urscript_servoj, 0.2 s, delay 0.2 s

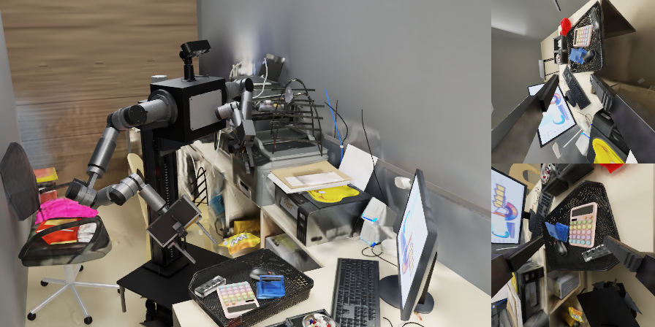R joints 111 -43 -77 -86 66 83 34, 468 -510 207, 61 28 -74, -47 -63 -62, 84. L joints -107 -122 165 -106 21 95 55, 392 -122 354, 59 -55 -59, -52 29 -80, 44. Camera 1286 -1482 964, -52 78 -34, 83 56 0
servoj([1.9296, -0.7566, -1.3353, -1.5085, 1.1464, 1.4424, 0.5998]) # right
rq_move(21) # right
servoj([-1.8646, -2.1345, 2.8819, -1.8435, 0.3720, 1.6515, 0.9543]) # left
rq_move(132) # left

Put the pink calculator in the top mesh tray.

halt
